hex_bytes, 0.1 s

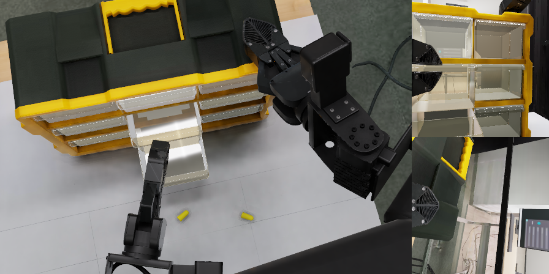R 69 631 296, -45 39 80, 87 0 49, 0. L -72 765 149, 14 4 99, 0 100 -4, 11. Camera 960, 0 98 22, 100 0 0

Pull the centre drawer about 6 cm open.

800800800800800800FFF8098017E7800800800F51
